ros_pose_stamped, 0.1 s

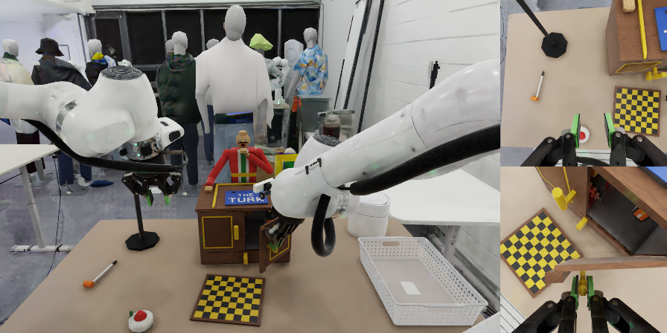R 438 -86 143, 28 29 -91, 71 -71 -1, 14. L 418 210 284, 41 2 -91, 4 -100 0, 35. Camera -309 -22 623, 94 0 -33, 0 -100 -1
right_pose: {position: {x: 0.4380, y: -0.0863, z: 0.1425}, orientation: {x: -0.904, y: -0.374, z: -0.190, w: 0.083}}
right_gripper: {position: 0.0143}
left_pose: {position: {x: 0.4178, y: 0.2105, z: 0.2845}, orientation: {x: -0.978, y: -0.018, z: -0.208, w: 0.004}}
left_gripper: {position: 0.0346}

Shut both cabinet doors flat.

right_pose: {position: {x: 0.4504, y: -0.0679, z: 0.1425}, orientation: {x: -0.932, y: -0.298, z: -0.198, w: 0.062}}
right_gripper: {position: 0.0000}
left_pose: {position: {x: 0.4181, y: 0.2107, z: 0.2846}, orientation: {x: -0.978, y: -0.018, z: -0.208, w: 0.004}}
left_gripper: {position: 0.0344}
